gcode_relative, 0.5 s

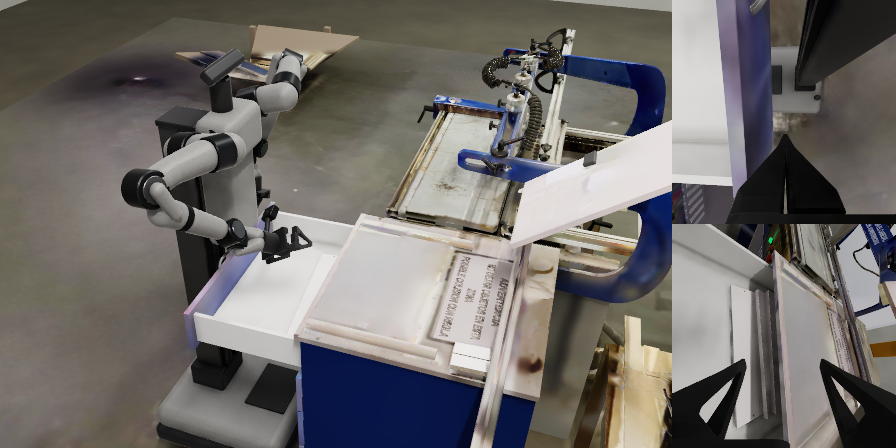R 236 -90 66, 50 67 -54, 76 -5 64, 90. L -55 187 -64, 8 -34 -94, -100 -2 -7, 0. Camera 862 -1441 1166, -29 77 -56, 94 35 0

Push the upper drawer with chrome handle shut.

T1 G91 G1 X0.5 Y-0.2 Z0.0 A0.2 B0.0 C0.0 S89.7
T2 G91 G1 X0.2 Y0.1 Z0.1 A0.0 B0.0 C0.0 S0.0
